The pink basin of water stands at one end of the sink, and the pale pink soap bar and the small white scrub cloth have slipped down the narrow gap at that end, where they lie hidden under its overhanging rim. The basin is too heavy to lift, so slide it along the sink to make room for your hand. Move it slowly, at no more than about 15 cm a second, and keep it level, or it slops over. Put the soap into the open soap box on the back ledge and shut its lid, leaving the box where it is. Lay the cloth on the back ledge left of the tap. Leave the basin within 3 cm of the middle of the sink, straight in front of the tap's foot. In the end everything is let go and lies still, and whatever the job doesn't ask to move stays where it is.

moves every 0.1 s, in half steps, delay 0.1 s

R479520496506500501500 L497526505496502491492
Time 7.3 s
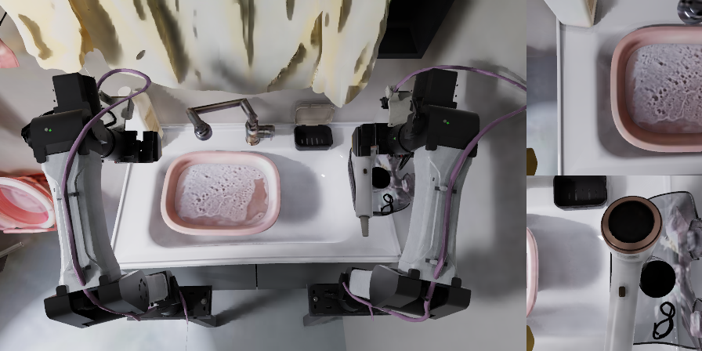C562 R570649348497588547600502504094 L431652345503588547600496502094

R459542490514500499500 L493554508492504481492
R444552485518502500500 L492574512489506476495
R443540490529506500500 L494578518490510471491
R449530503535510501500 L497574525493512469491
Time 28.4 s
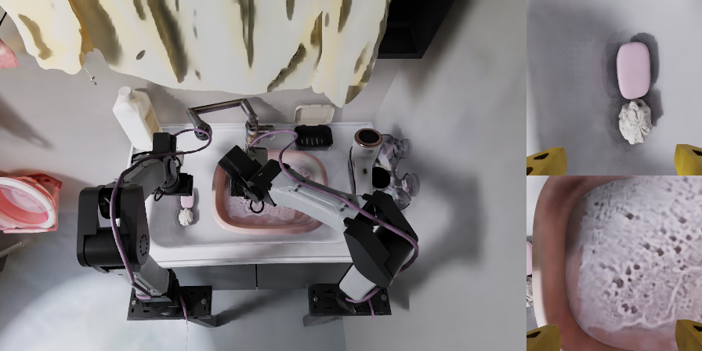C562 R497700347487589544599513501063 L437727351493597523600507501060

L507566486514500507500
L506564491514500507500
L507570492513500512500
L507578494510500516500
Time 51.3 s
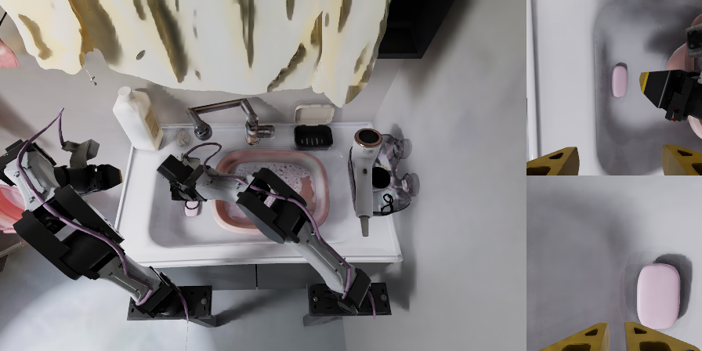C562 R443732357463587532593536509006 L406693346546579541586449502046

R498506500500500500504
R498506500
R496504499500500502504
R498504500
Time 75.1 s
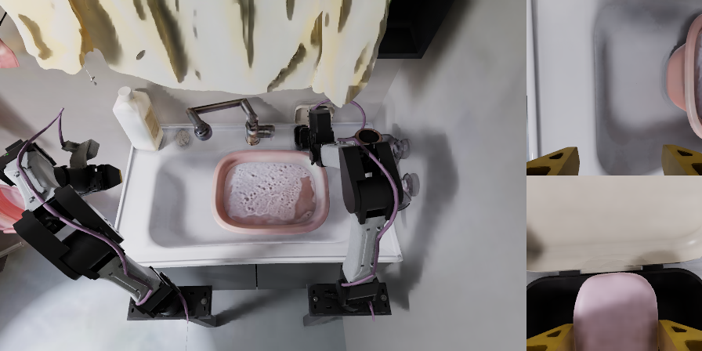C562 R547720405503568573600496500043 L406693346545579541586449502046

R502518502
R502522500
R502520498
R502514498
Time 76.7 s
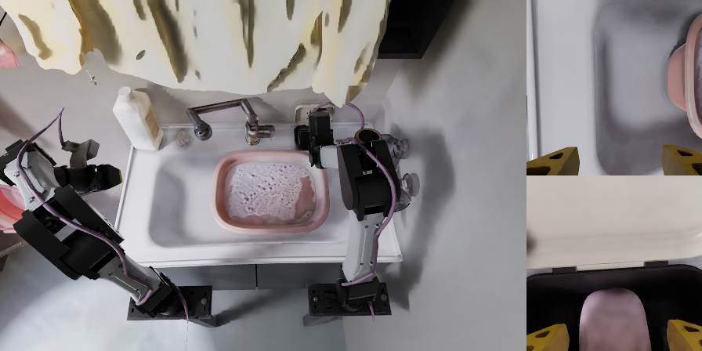C562 R547723405503568574600496500053 L406693346545579541586449502046

hold
hold
hold
R500486502
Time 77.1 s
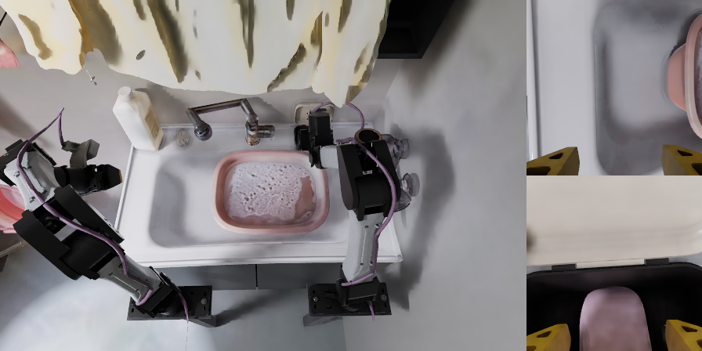C562 R547723405503568573600496500053 L406693346545579541586449502046

R500472502
R493452504504500501500
R485432505506498501500
R468426513517496505495
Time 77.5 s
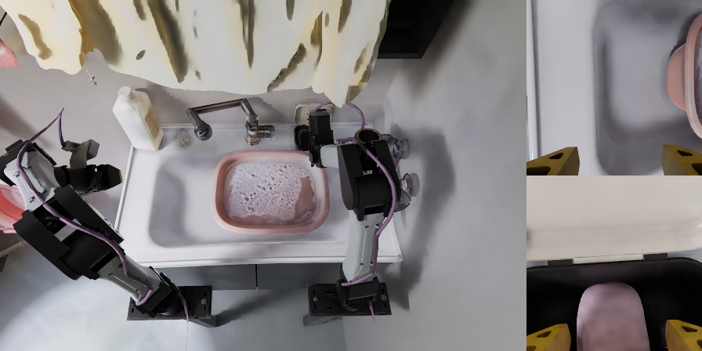C562 R548723404504571571600495500053 L406693346545579541586449502046

R454422522528494506495
R448432525532494507495
R457444519528496506495
R464452516526498507495
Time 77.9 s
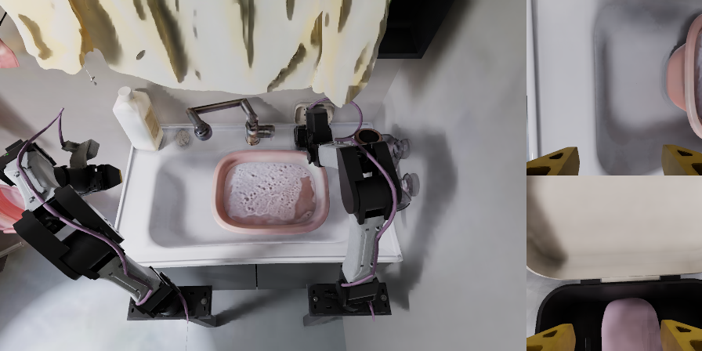C562 R542717407500564577600497503045 L406693346545579541586449502046

R472460512524498505495
R472462512522498506495
R471466510522498506495
R473470510520500506495
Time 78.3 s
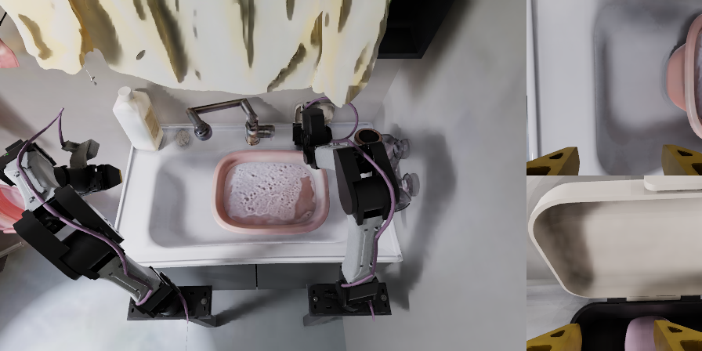C562 R539714409497558581600499505038 L406693346545579541586449502046

R475476507517500505495
R475478507517500505495
R478484505515500503495
R486492501511500504500
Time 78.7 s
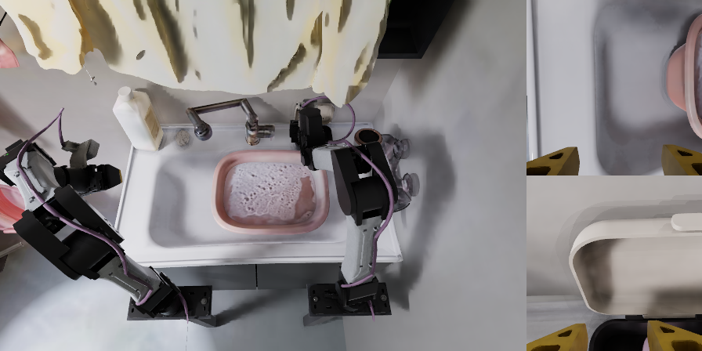C562 R536711410495552585600500506031 L406693346545579541586449502046

R491498498507502503500
R493502497
R493504497
R493504497
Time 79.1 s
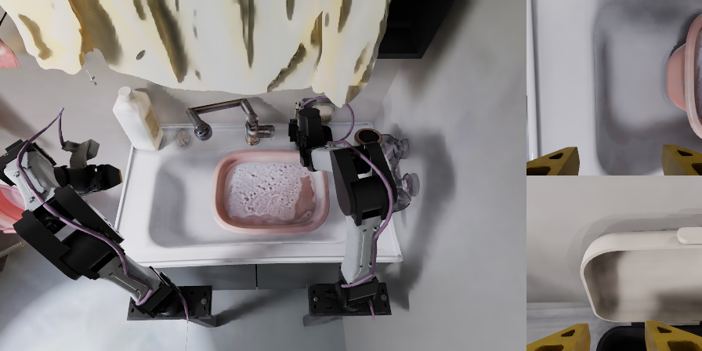C562 R536710410495550586600500506030 L406693346545579541586449502046

R493504497
R495502497
hold
hold
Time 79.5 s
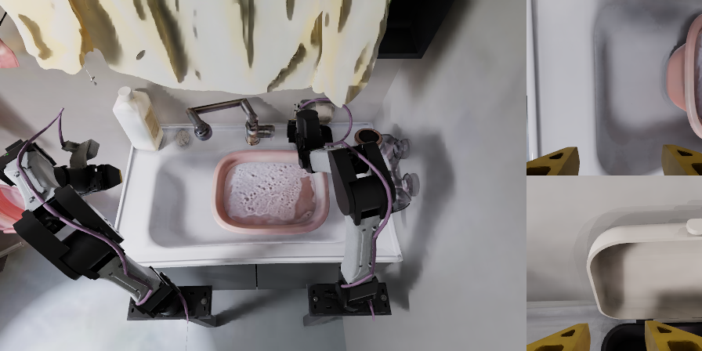C562 R535711410495550587600501505030 L406693346545579541586449502046

hold
hold
hold
R491498514500500500495
R483498528500500500495
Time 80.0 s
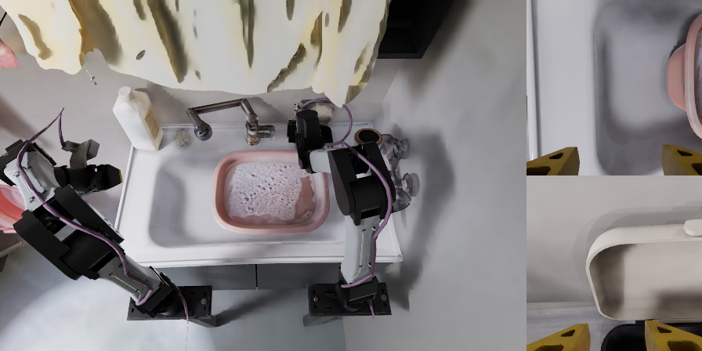C562 R535711410495550587600501505028 L406693346545579541586449502046

R481496537500500500495
R484492538
R493492532
R498494527
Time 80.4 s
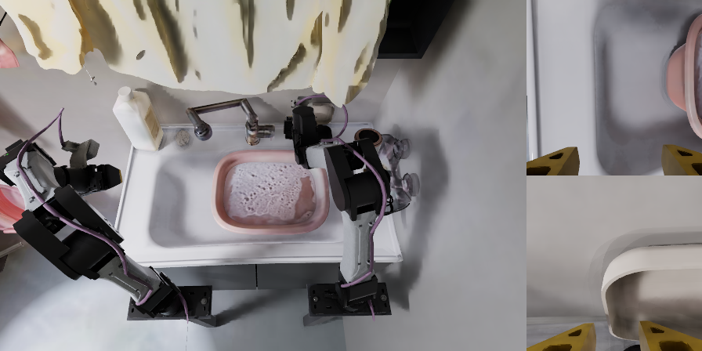C562 R532711415495549587600501505024 L406693346545579541586449502046

R500498518498500498495
R501498512498500498495
R502496510498500498495
R502494510498500500495
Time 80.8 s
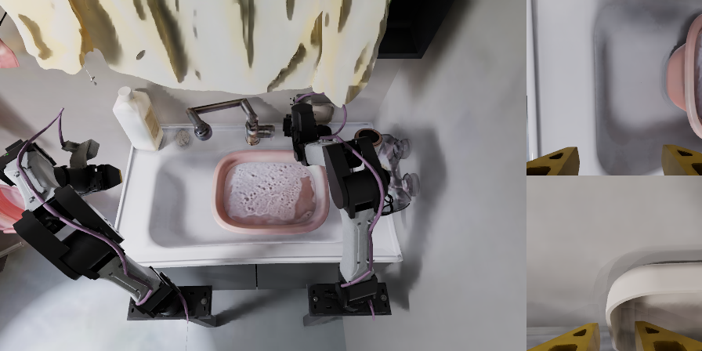C562 R532712416495550587600501505018 L406693346545579541586449502046

R502494510500500500495
R502494508500500500495
R499496506500500500495
R501496504500498500495
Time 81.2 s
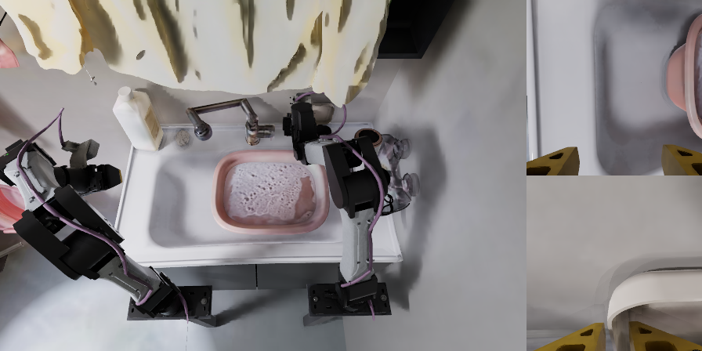C562 R532711417495549587600501505010 L406693346545579541586449502046

R500498502500498500495
R500500500500498500495
R498500500500498500495
R498500500500498500495
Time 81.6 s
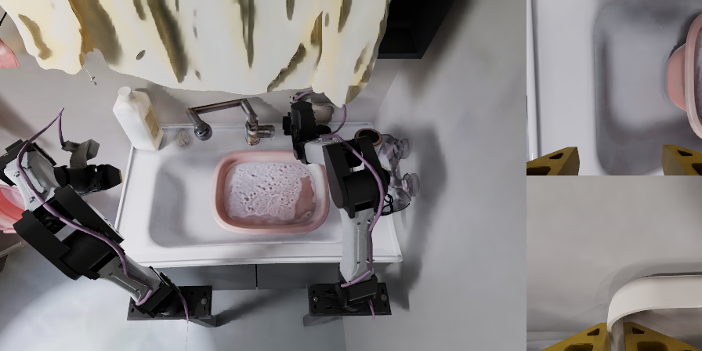C562 R532711417495549587600501505007 L406693346545579541586449502046

R498500500500498500509
R499500494512500499500
R499500488527500500500
R501498484539500502500
R504498481546500503500
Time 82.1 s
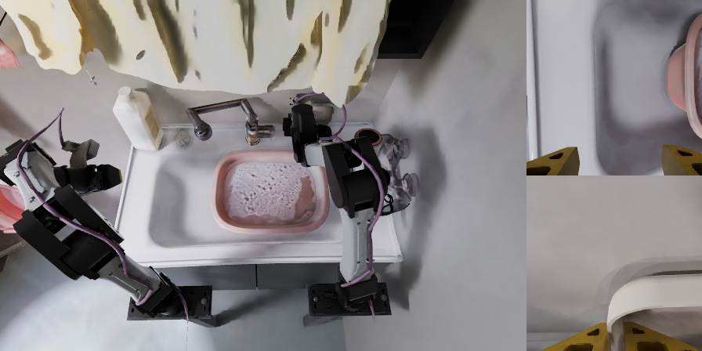C562 R532711416494542591600501506007 L406693346545579541586449502046

R504500481547502502500
R504500479547504502500
R505500474547504502500
R504498472547504502500
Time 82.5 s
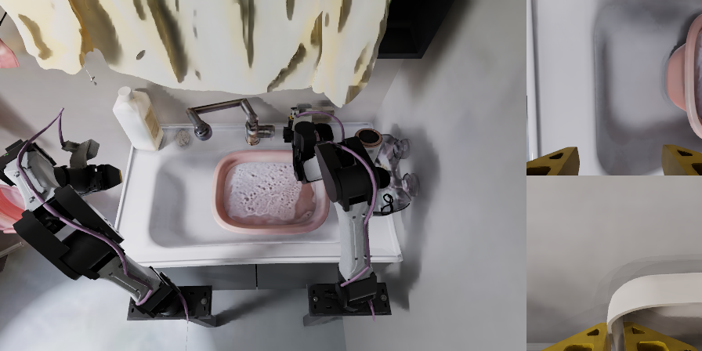C562 R532712415493520598600501507007 L406693346545579541586449502046

R505496474535502501500
R504496481520502500500
R505496485508502498514
R503498487504502499514
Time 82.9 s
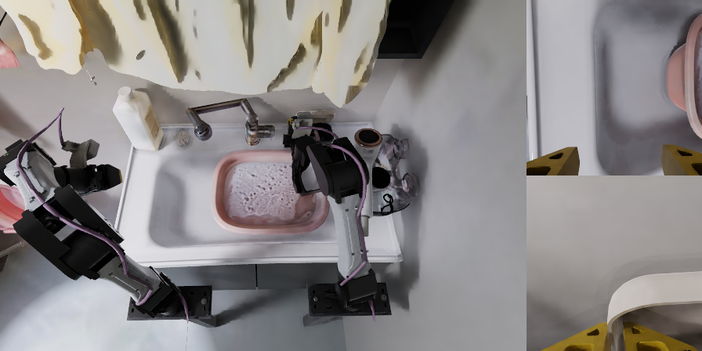C562 R532712414493506600600501507011 L406693346545579541586449502046

R503500487502502500509
R503502487
R504502491
R501498496
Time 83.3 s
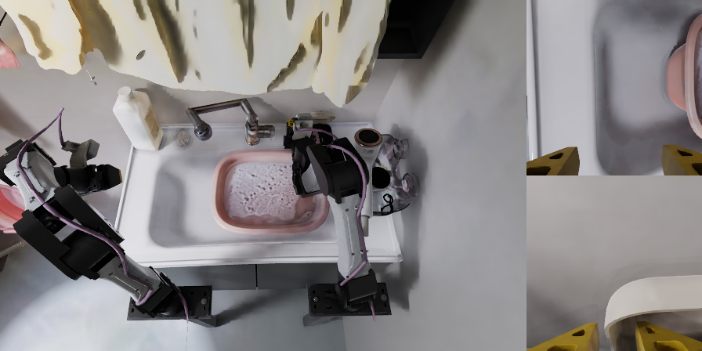C562 R532712412494506600600500506020 L406693346545579541586449502046

R503496475490502500500
R505496454479502498500
R512468450469502498500
R515420464472502502500
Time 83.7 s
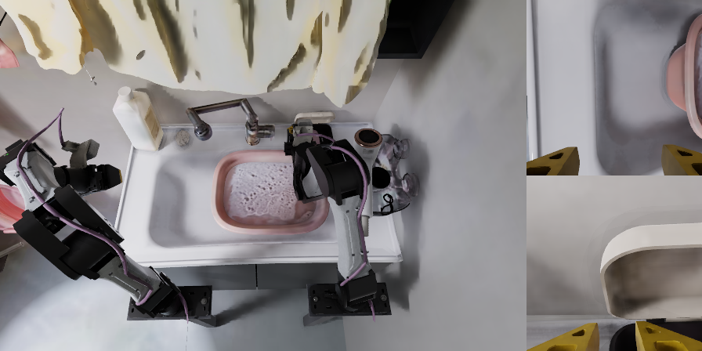C562 R533716405494517598600498506020 L406693346545579541586449502046

R522392487476502503495
R527402494472502504495
R528438496465500501495
R532474524463500500495
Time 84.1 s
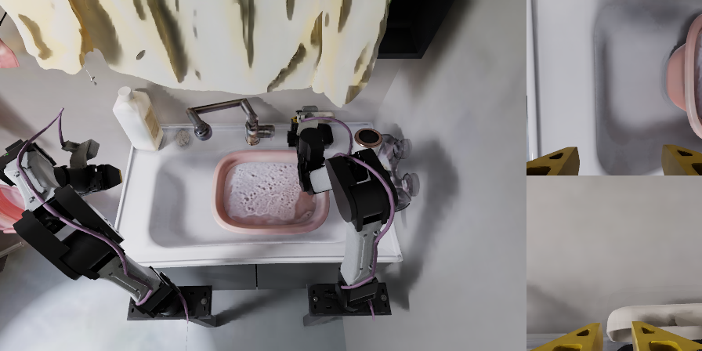C562 R535696404495523597600499506015 L406693346545579541586449502046

R528490547465498499495
R525506560469498500500
R523522559472498502500
R521558530474498501500
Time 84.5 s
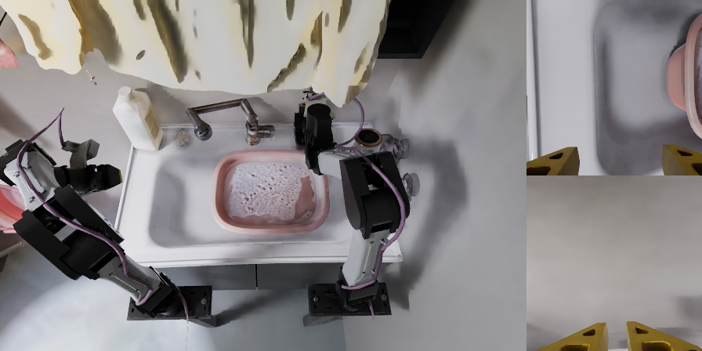C562 R540691413496531595600499504010 L406693346545579541586449502046

R523582503476496501500
R518576472478498503500
R515560456478498503500
R511550447476498503500
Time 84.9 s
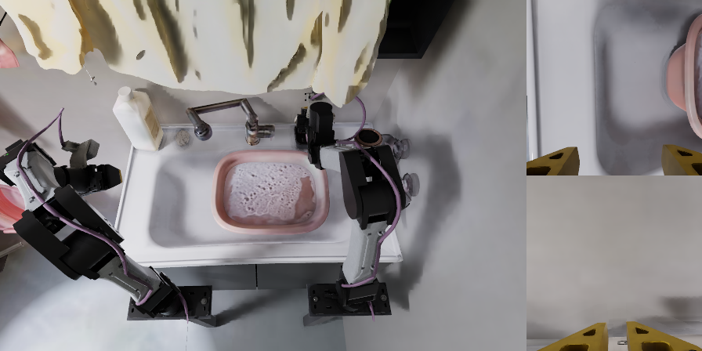C562 R542703412496542591600499505010 L406693346545579541586449502046

R508540443474498503500
R508528449474500503500
R507520454477500505500
R506516468480502504500 L528514504497504495500
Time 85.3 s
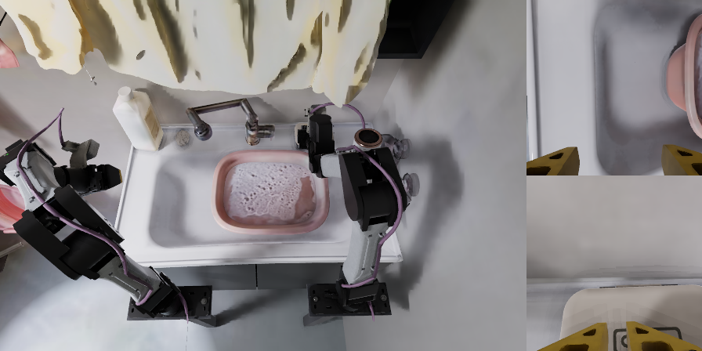C562 R543712404496555584600499506010 L406693346545579541586449502046

R503518475483500506500 L553530511494508489500
R502516481485500505500 L568538512491508486500
R501516485487500505500 L577542516490508484500
R501520485484502503500 L574542519492506483500
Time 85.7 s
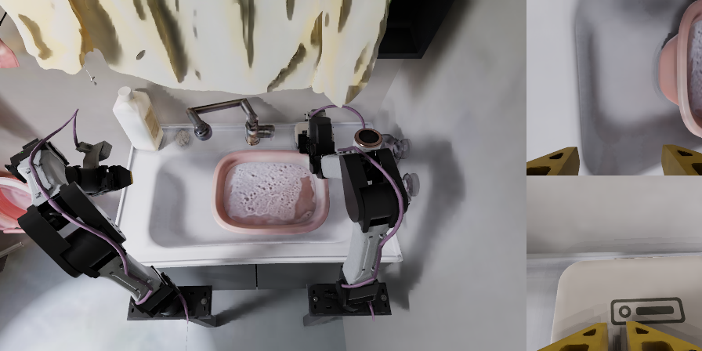C562 R543716401496560580600499506010 L415698347551579534584445500046

R501524487484502503500 L570540522492506483500
R502496479489502504500 L572542523492506481495
R504468472491502504500 L574544523492506479495
R505454464491502504500 L572544520492504479500
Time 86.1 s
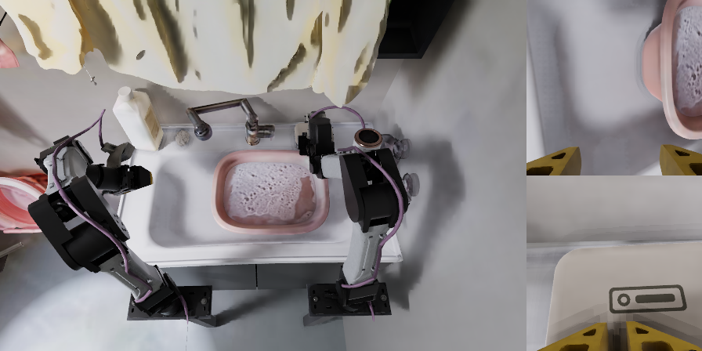C562 R543717399496563577600499506010 L427704350559576527579439498041

R501436447494502501514 L574544521492504479500
R498428435500502502514 L576542523492504479500
R495434427500502500508 L574540521492504481500
R494440424500504500518 L574540521492504479500
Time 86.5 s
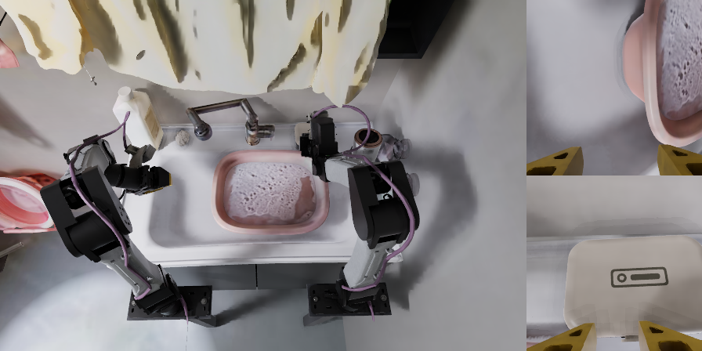C562 R543708391496563577600499506023 L439711352566572520574433497041

R496444423500506498518 L572540520492504479500
R498450423500506498510 L570540520492504481500
R502462440500506498500 L554530513493502485500
R506468450498506498518 L546524513493500487500
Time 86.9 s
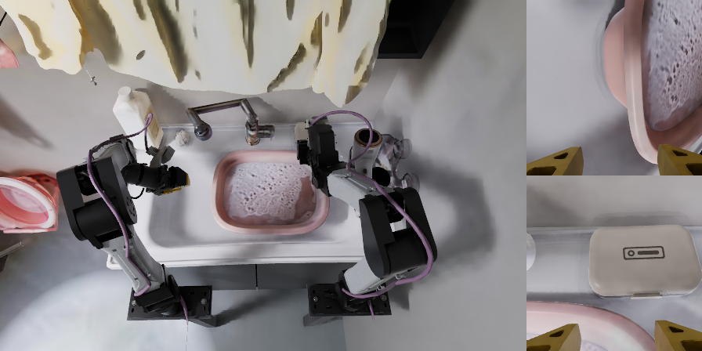C562 R540699381496561579600497507041 L450717354572568513569427497041

R507476456498508498518 L539518510495500487500
R505478454498506498510 L539520508493500487500
R503476458498506500500 L538518506493502487500
R507478464 L532516506494500489500
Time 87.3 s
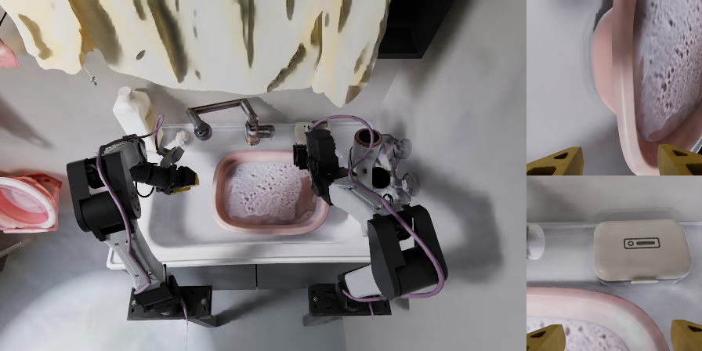C562 R540696375498561579600496506058 L454720356575565511566425498041

R508480470498506500500 L526512505496500491500
R508486470 L522510506496500491500
R506486472 L521510504496500491500
R506486472 L523510503496500491500
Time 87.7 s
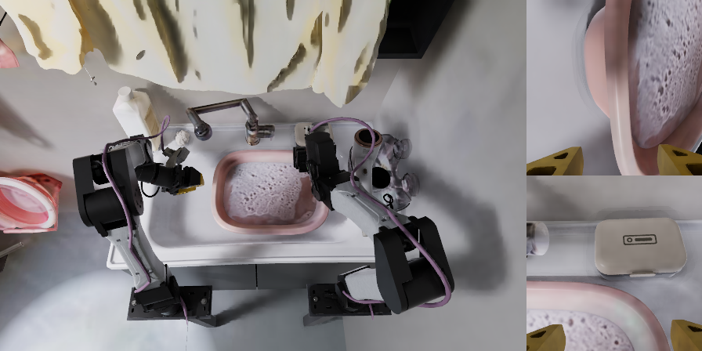C562 R540694372499561579600495505058 L457721356577564509564423499041

R505484474 L522508506498500492500
R506486478 L517506505498500492500
R507490484 L513504503499500494500
R507494486 L510504500497500495500
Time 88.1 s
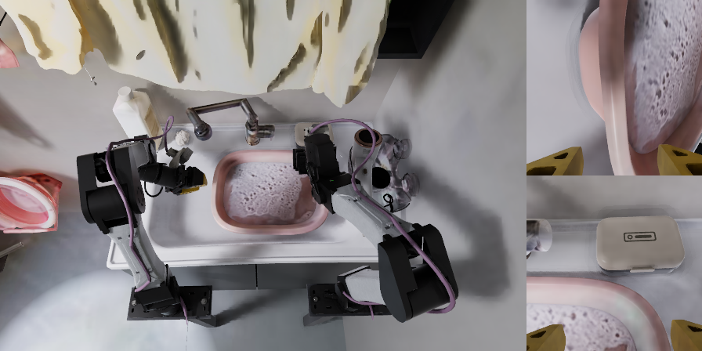C562 R539693371499561579600495505058 L459722357578563508563422498041

R508494488 L508502500
R506494489 L508502500
R506492489 L508502500
R506494491 L506500501
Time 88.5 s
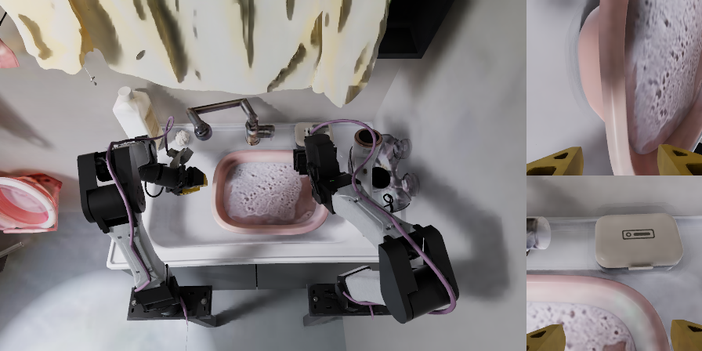C562 R540693370500561579600496504058 L459723356578562508562422499041

R503496495 L504498501
hold
hold
hold
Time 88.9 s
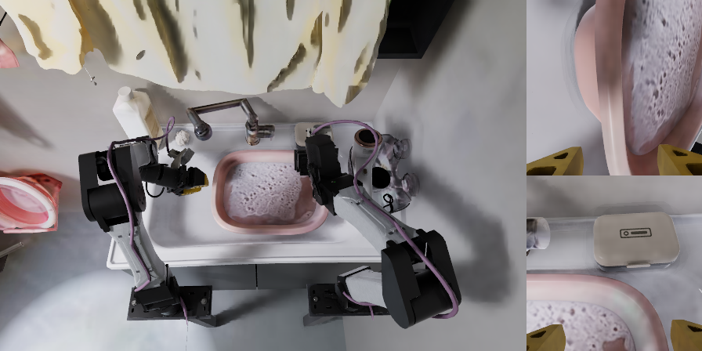C562 R540692369500562579600496503058 L460723356579561508561421499041

hold
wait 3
L516518499
L533534499
L547550498
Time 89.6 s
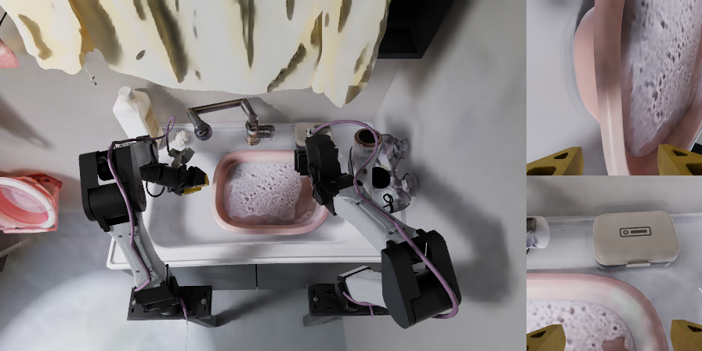C562 R540692369500562579600496503058 L462724357579561508561421499041

L550558495
L537546502
L524532509504494501500
L511516512506494501460
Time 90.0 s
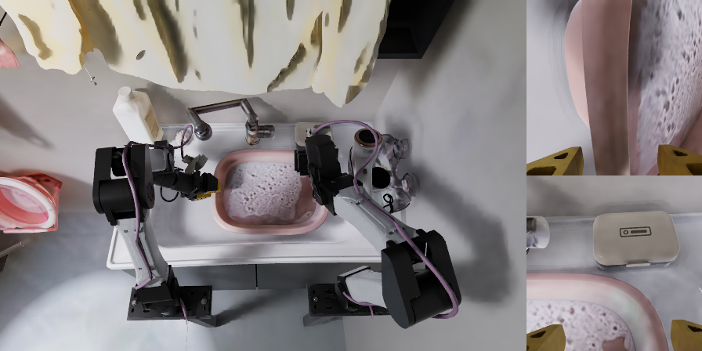C562 R540692369500562579600496503058 L469731356579561505561421500041

L504510507504496501460
L500506502504498499482
L504502501505500497485
L504502501505500497485
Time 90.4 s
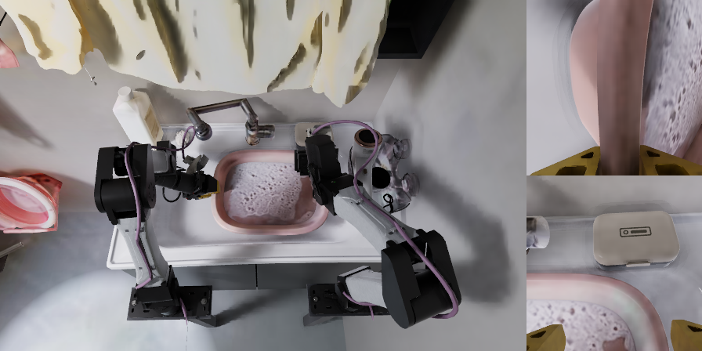C562 R540692369500562579600496503058 L469732356578562506562422502017

L504502501505500497485
L488504509509498502490
L473504516510496510490
L460506523511494514490
